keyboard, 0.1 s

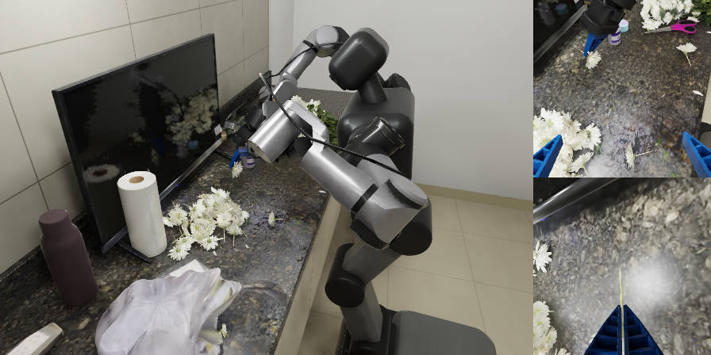R -124 641 1196, -54 79 -30, 34 53 77, 1. L 5 460 916, -10 57 81, 99 0 12, 101. Camera 720, 0 50 87, 100 0 0

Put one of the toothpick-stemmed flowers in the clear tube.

R> a3 r8 w12 i7 q7 j4 x1
